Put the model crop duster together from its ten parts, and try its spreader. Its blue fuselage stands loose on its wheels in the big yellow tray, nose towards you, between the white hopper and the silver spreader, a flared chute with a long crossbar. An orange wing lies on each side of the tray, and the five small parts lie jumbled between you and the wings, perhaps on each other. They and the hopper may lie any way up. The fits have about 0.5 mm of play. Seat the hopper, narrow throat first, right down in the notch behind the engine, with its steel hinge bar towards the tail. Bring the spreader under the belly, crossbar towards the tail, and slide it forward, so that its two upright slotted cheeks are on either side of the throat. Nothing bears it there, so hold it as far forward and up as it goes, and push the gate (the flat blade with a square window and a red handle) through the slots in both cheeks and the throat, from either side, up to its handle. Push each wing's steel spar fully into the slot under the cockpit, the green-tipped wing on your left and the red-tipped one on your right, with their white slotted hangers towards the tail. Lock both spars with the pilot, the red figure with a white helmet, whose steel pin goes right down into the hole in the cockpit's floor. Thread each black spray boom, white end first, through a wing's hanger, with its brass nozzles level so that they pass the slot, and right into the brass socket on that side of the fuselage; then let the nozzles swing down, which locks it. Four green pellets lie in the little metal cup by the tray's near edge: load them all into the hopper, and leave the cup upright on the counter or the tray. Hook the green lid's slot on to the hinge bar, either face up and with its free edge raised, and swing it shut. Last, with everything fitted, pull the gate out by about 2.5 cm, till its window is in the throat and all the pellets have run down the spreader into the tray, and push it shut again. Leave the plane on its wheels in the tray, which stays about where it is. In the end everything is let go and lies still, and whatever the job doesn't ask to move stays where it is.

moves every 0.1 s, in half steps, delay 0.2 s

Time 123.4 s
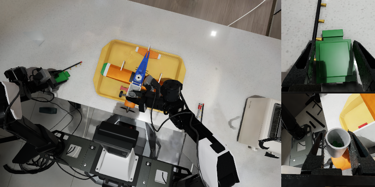C585 R488668262409535523541564566030 L406703290570557544551504414051

R504512507459500511490 L499516490491496499490
R504518507457500511490 L499518490491496499490
R502516508457500511490 L499518490491496499490
R502516506459500511490 L499516490489496499490
R502516506460500513490 L499516490489496499490
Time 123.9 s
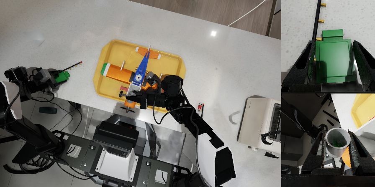C585 R488668262405528511530586541030 L406703290570557544551504414051

R504516505460500513490 L499516490489496499490
R504516507465500509490 L499516490492496501490
R502512508473500507490 L499518490491498499490
R502510508475500506490 L499516490491498499490
R504508507477500505490 L499516490489496499490
